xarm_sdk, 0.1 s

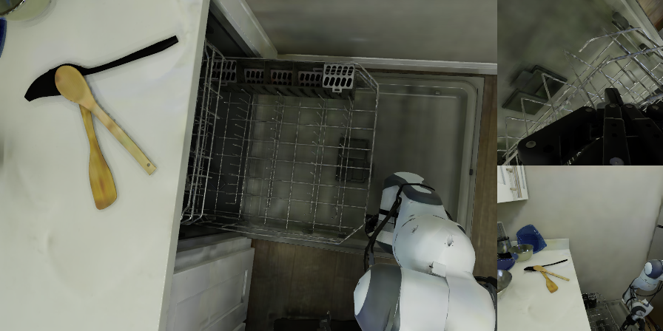R 431 12 -530, 12 51 -85, -60 72 34, 0. Camera 455 0 856, 8 25 -96, 3 -97 -25
arm.set_servo_cartesian([431.4, 11.9, -530.4, 158.1, 22.9, -149.2])
arm.set_gripper_position(0)

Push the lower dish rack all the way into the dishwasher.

arm.set_servo_cartesian([438.7, 94.4, -525.1, 155.0, 25.1, -151.0])
